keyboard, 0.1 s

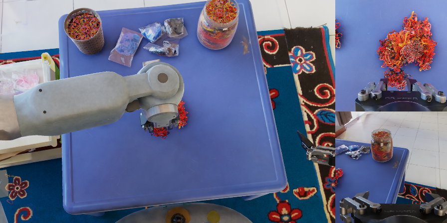R 338 804 222, -30 58 76, 93 1 36, 104. L -19 938 242, -1 100 -1, 99 1 17, 36. Camera 994, 0 96 30, 100 0 0

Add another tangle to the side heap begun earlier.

L> a20 r10 s5 e1 x17
